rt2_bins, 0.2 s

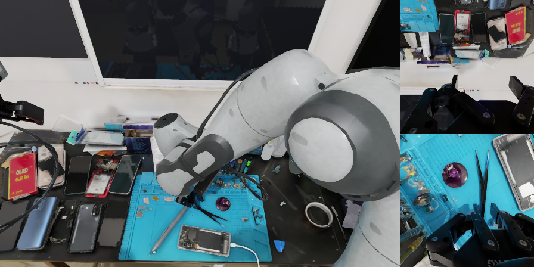R 350 -43 36, -17 -25 -95, -85 53 1, 27. L 357 358 400, 49 2 -87, 0 100 2, 88. Camera -51 -39 827, 66 -1 -75, 1 -100 2

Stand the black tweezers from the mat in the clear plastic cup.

0 127 128 124 128 128 128 176 128 128 128 128 128 128 0
